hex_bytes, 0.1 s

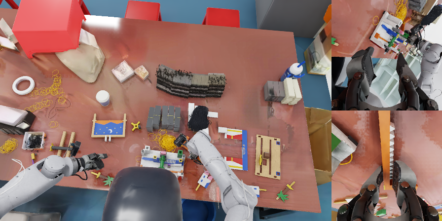R 181 1383 406, 4 100 6, 66 -7 75, 15. L -281 1206 332, 66 66 36, 48 -74 47, 35. Camera 1396, 1 90 44, 100 -1 0

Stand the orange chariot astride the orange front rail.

7FC8057BE800800800FFF800800800800800800B3C
